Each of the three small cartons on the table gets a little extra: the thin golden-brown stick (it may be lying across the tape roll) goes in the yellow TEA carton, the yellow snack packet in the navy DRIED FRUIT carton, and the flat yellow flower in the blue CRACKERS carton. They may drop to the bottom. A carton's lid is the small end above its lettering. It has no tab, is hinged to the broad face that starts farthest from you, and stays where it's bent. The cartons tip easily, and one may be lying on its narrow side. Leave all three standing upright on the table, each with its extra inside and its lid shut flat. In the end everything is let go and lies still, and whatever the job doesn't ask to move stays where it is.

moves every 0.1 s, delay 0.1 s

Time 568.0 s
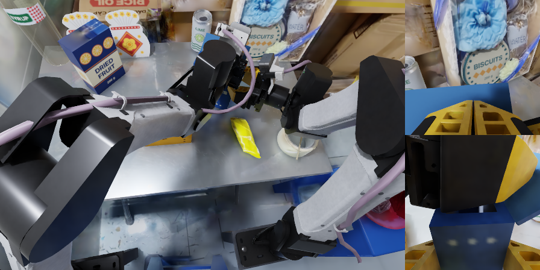C565 R528611341410509543543502590046 L528596354543518589590500457000

R504500505502503499490 L500494500
R504500505502503499490 L500494500
R504500505502503499490 L500494500
R504500505 L500495500
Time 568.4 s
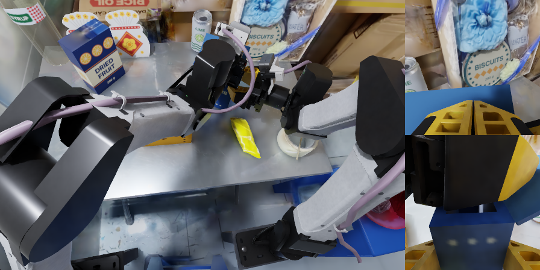C565 R528610341410509543543501590046 L528595354543518589590500456000

R504501505 L500495500
R504501505 L500496500
R503501504 L500496500
R502502503 L500496500
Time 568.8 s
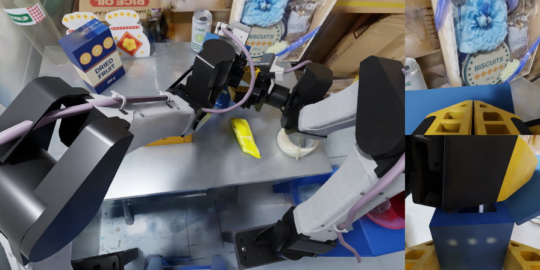C565 R528610342410509544544500590046 L528595354543518589590500456000

R502501502 L500496500
R501501501 L500496500
R500502501 L500497500
L500497500
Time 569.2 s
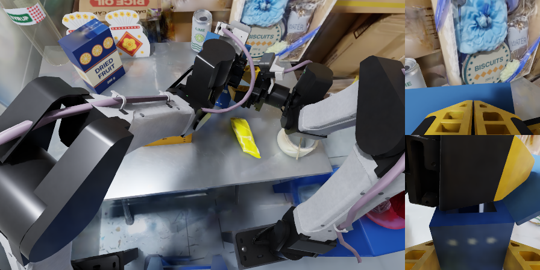C565 R528610342411509545545500589046 L528595354543518589590500456000

L500497500
L500497500
L500498500
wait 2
L486497493495498500540
L473495486489496500540
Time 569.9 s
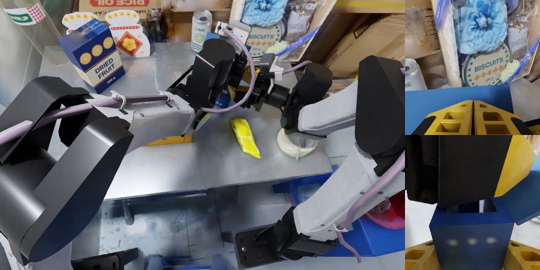C565 R528611342411509545545500589046 L528595354542519589590500457016

L463492481486494499540
L459489478485493497540
L458496476483493497537
L460504475482494497518
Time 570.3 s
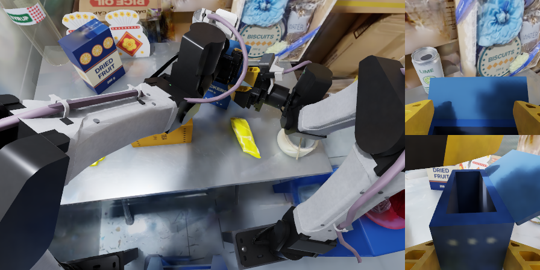C565 R528611342411509544545500589046 L515590350536533587593496463081

L460507475482494497500
L461508474482494497500
L462508474482495497500
L463508474482495497500
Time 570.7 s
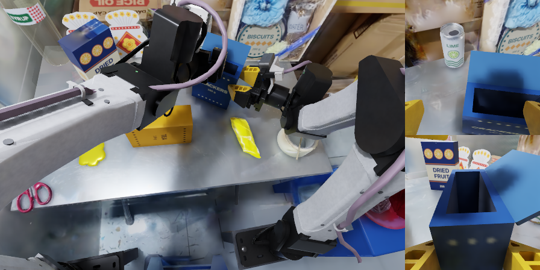C565 R528611342411509544545500590046 L501589344529548583596490472085

L463510473482495497500
L465510474482495497500
L465509474482495497500
L465508474482495497500
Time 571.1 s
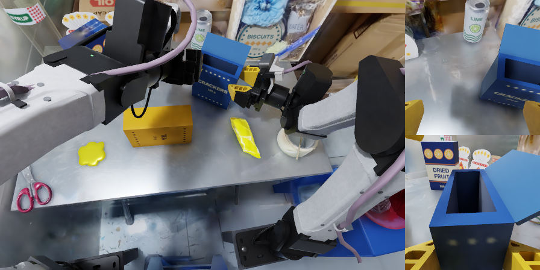C565 R528611342411509544545500590046 L488591337523564573597486481085

L468503477485495497500
L470499479486495496500
L470497479486495496500
L471499480487495496500
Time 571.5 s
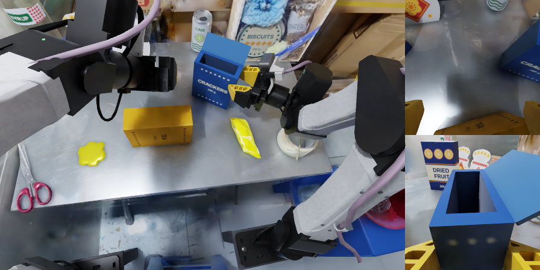C565 R528611342411509544545500590046 L474594329518578560598484491085

L472502480486495497500
L471505478485495497500
L474505480486496498500
L474508479486496498500
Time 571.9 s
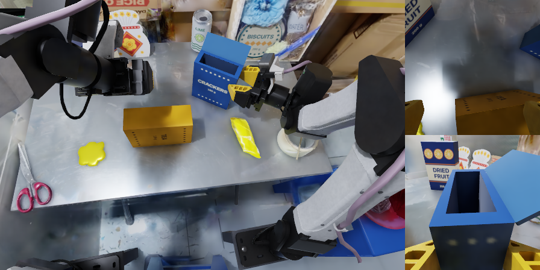C565 R528611342411509544545500590046 L462596323514587546598482503085

L475512478485497499500
L477514480486497499500
L478519480485497499500
L478525478482497500500
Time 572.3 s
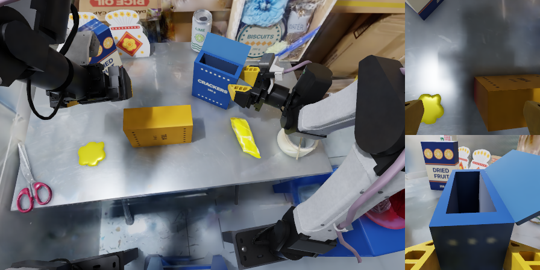C565 R528611342411509544545500590046 L453599316512593534598483512085

L480527479482497500500
L482532480482497500500
L483534478481497500500
L485534477481497500500
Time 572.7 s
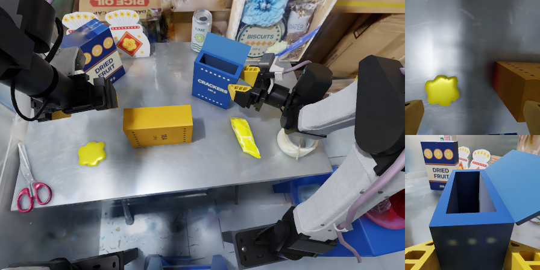C565 R528611342411509544545500589046 L445606310509598519597487520085

L487539474479496500500
L488541472479496501500
L489543471479496501500
L493535473482497501500
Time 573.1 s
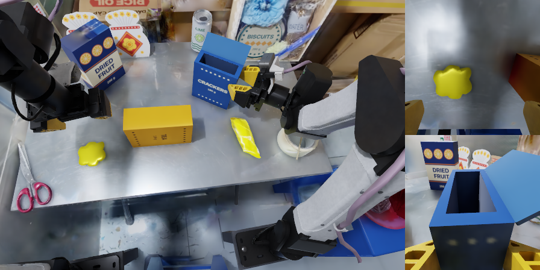C565 R528611342411509544545500589046 L441614307509599506596490526085

L495532474483497501500
L496529475484497501500
L496531474484497502500
L496529474485497502500
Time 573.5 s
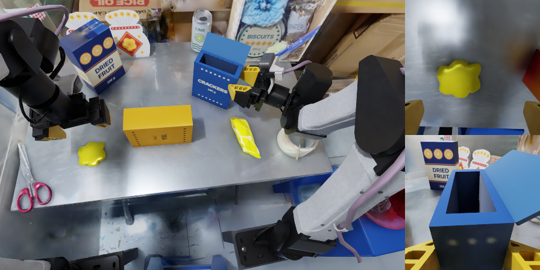C565 R528611342411509544545500589046 L439619304509600497596492529085

L497526475486497502500
L497524477487496501500
L497523478487496501500
L497523477487496501500
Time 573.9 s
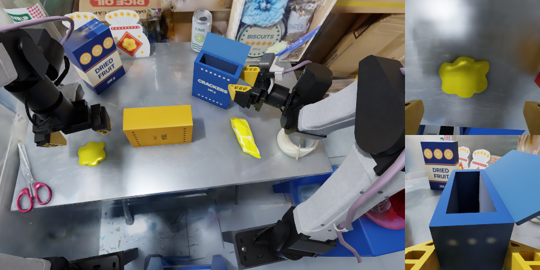C565 R528611342411509544545500589046 L439623302508599492595495530085

L498523477487497501500
L499520478488497501500
L499518480489497501500
L499515481490498501500
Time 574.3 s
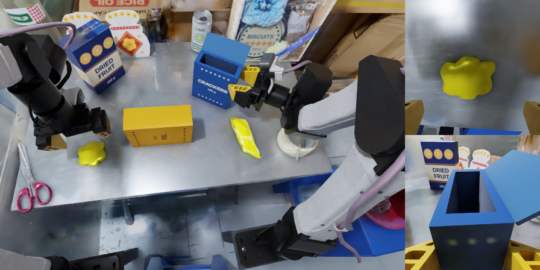C565 R528611342411509544545500589046 L438625301508599489595496532085

L500515481491498501500
L500514481491498501500
L500514481491498501500
L500511486493498501500
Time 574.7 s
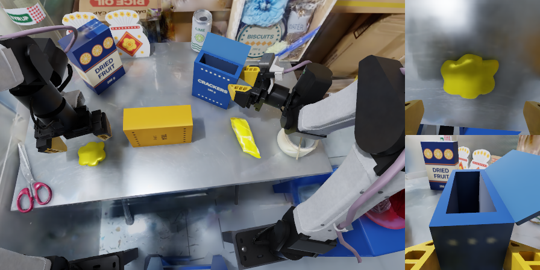C565 R528611342411509544545500589046 L438627299508599485594497533085

L500507491495499501500
L500503495
L500501497
L501500499
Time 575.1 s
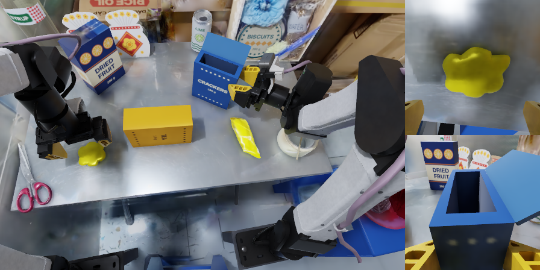C565 R528611342411509544545500589046 L438629297507598481594500534085

hold
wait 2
L500506504501502500500
L500512507502503501500
L500512506502503501500
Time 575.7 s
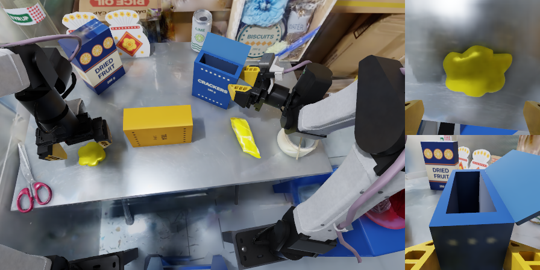C565 R528611342411509544545500589046 L438630297507598481594500534085

L500513504502503500500
L501512503502503500500
L501513502
L501509502
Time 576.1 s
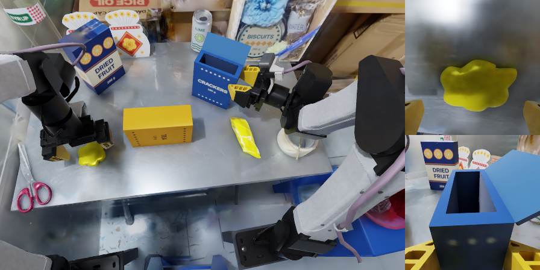C565 R528611342411509544545500589046 L437634297506598482594500534085

L501508502
L501508503
L501509503
L501509502
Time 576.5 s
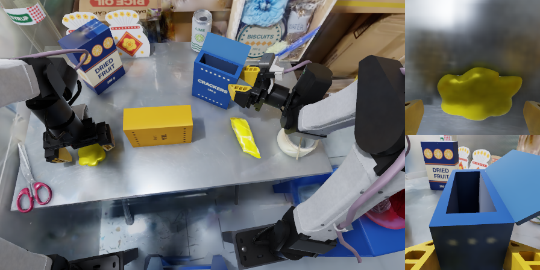C565 R528611342411509544545500589046 L437636297506598481594500534085

L501509503
L501506503
L501503503
L501503503501503500495
